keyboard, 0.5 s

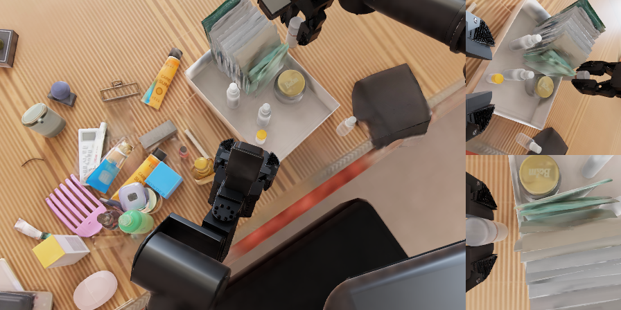R 140 914 467, -10 99 -8, -56 1 83, 31. L 36 826 170, 24 69 68, 94 0 -33, 42. Camera 1003, 0 98 19, 100 0 0

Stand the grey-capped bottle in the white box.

R> d13 r85 w2 x31 L> x1
